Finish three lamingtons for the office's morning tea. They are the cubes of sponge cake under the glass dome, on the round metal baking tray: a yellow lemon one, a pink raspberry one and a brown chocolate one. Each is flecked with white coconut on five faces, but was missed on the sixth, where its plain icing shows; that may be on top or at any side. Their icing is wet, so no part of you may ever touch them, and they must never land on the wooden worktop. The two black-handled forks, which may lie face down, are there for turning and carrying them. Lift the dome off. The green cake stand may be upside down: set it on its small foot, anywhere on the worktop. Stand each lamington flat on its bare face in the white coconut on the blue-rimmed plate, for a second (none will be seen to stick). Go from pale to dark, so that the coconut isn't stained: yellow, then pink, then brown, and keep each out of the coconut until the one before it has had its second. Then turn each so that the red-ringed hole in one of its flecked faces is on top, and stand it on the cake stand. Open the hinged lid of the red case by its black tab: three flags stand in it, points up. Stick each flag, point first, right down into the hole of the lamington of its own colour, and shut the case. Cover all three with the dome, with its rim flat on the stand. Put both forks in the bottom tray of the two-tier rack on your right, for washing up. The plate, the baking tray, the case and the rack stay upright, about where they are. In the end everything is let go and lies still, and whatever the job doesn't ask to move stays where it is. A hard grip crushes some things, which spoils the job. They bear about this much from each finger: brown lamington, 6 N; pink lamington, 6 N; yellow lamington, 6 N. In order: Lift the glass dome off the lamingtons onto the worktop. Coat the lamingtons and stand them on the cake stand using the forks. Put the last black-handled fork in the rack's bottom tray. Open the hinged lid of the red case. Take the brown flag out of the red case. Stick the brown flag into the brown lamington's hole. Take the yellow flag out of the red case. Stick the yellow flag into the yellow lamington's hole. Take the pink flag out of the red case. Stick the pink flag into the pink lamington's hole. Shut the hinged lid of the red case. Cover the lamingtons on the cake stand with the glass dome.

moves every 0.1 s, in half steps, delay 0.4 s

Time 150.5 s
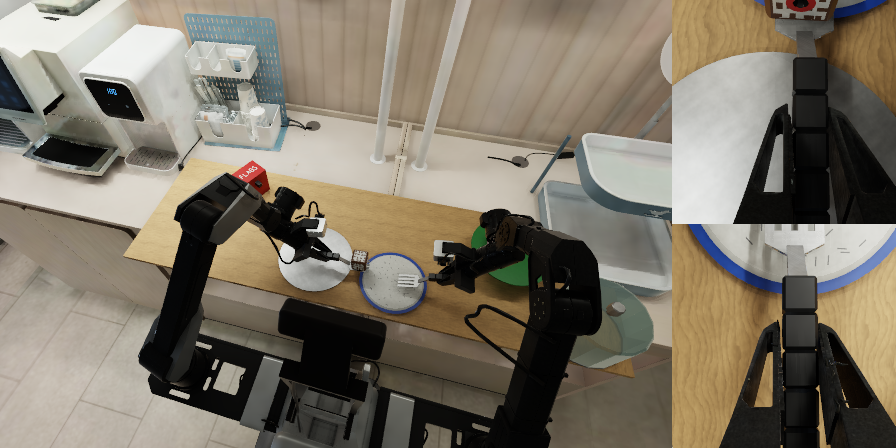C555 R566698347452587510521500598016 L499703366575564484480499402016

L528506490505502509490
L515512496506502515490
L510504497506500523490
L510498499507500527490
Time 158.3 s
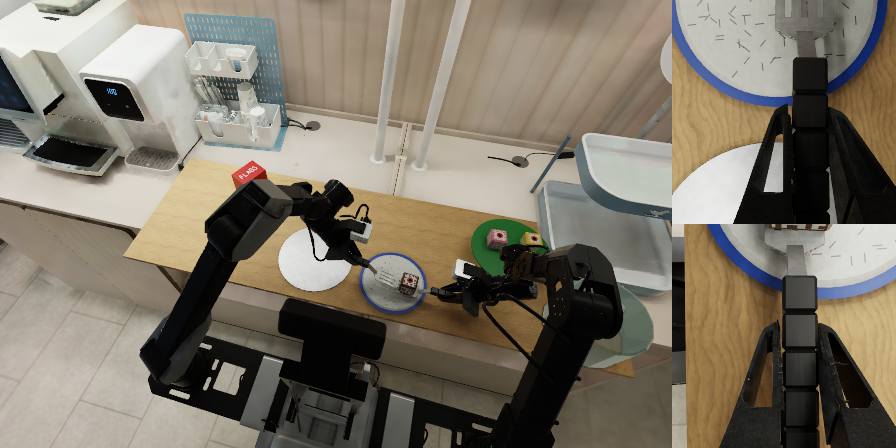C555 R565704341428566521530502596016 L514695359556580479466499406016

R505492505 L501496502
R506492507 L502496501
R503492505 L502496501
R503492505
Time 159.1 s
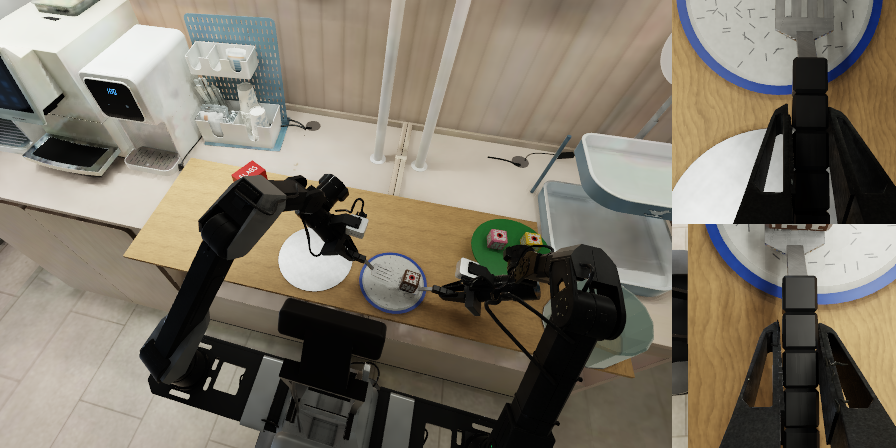C555 R565703342426564522530502595016 L513692361557579479466500406016

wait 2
R506496500500506500490
R515492500500510500490
R524486498498518501490
R528484495498522499490
R538480494498530499490
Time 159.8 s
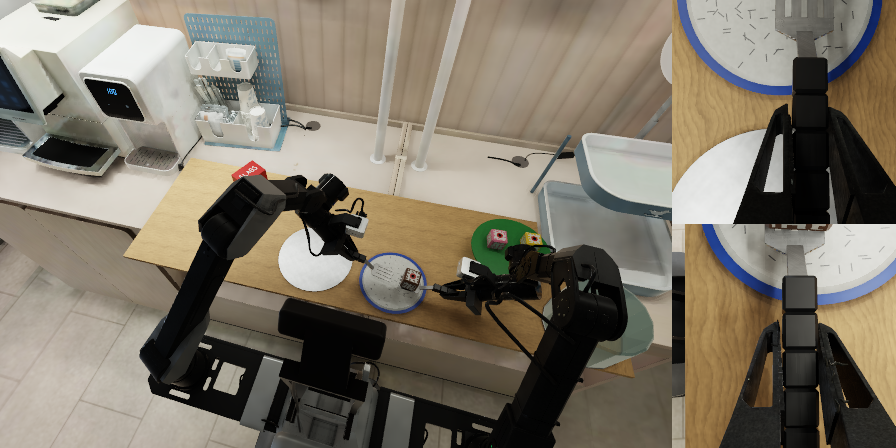C555 R566702342426563524531501595016 L513691361557579479466500406016

R546478494498534499490
R550480493499536498490
R550482493499538498490
R547484491499538496490
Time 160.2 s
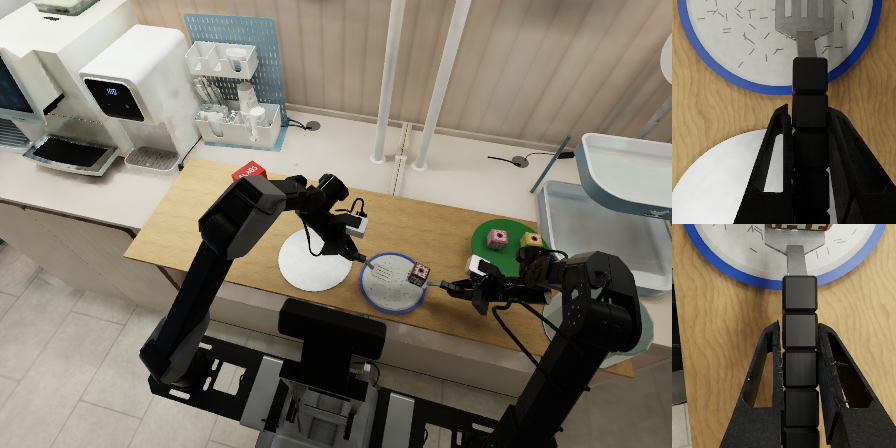C555 R570699343429563531541501591016 L513691361557579479466500406016

R547484491497536497490
R548486493499536498490
R550488495499536498490
R550490493499536498490
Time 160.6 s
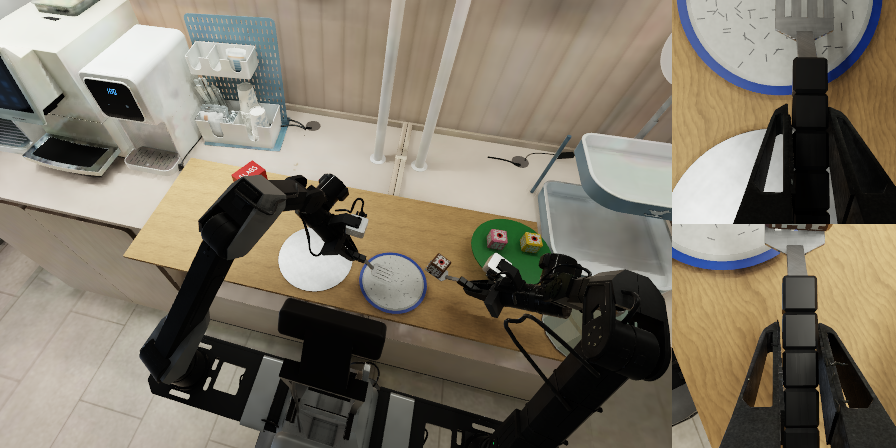C555 R580695342441564549565502576016 L513691361557579479466500406016

R550492493498538499490
R550494493497538497490
R550496493499536496490
R550498495499536498490
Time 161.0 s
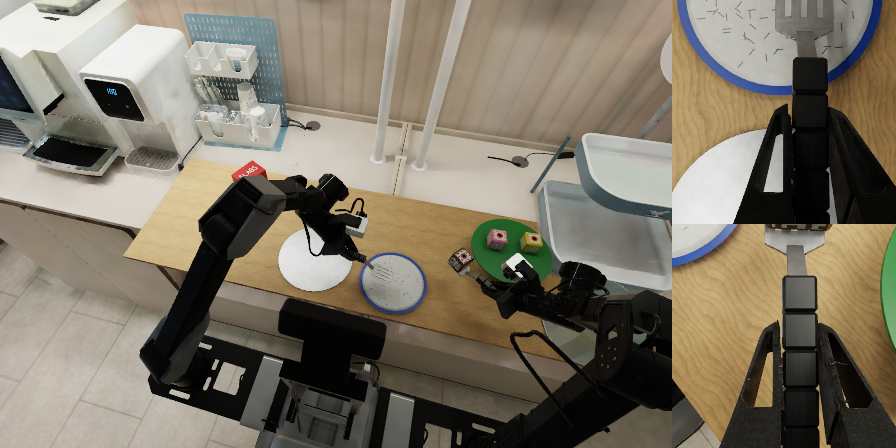C555 R590692341456565562582502557016 L513691361557579479466500406016

R550500493499538498490
R550502493499538498490
R548502493499536496490
R542504495498530499490
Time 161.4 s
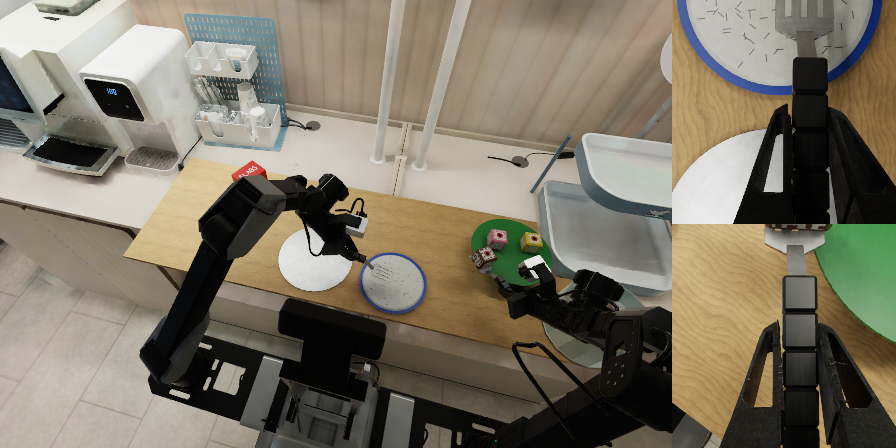C555 R600691340474566570594502534016 L513691361557579479466500406016

R534502497499524498490
R528502497499520498490
R524504496499518498490
R515506500491510498490
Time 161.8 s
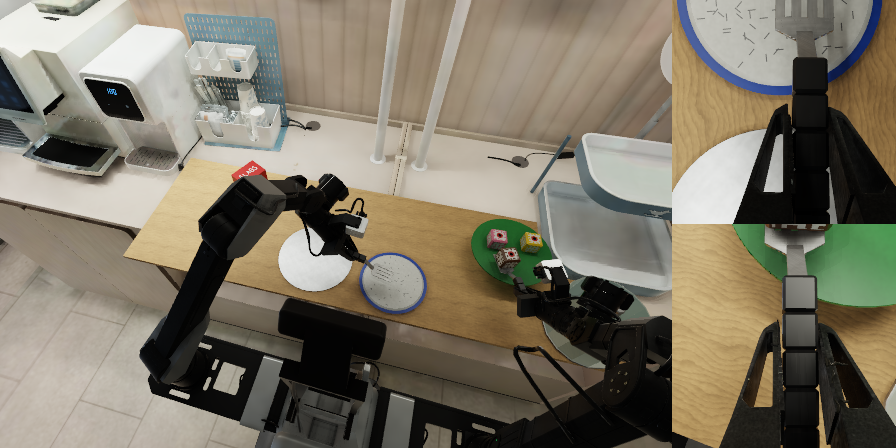C555 R609691339492567574600501509016 L513691361557579479466500406016

R507510502484504500490
R504502507477502500490
R501498512473500501490
R500488516469498502490
